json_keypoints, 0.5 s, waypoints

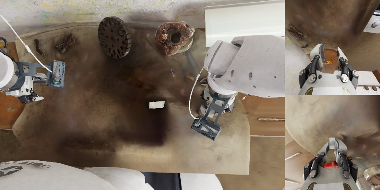R 300 -217 11, -26 15 -95, 46 89 1, 16. L 327 264 153, 0 -1 -100, -100 -5 0, 39. Camera 150 -199 850, 22 22 -95, 5 -97 -22
{"right": {"points": [332.1, -234.5, 125.9, 292.2, -232.7, 11.3, 308.7, -201.2, 11.6]}, "left": {"points": [327.3, 265.0, 272.8, 297.6, 262.6, 152.9, 356.4, 265.6, 152.7]}}

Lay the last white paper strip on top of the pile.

{"right": {"points": [330.9, -232.8, 137.9, 292.3, -228.5, 23.4, 306.6, -201.5, 23.6]}, "left": {"points": [327.3, 264.7, 272.9, 297.0, 262.3, 153.0, 357.2, 265.4, 152.8]}}
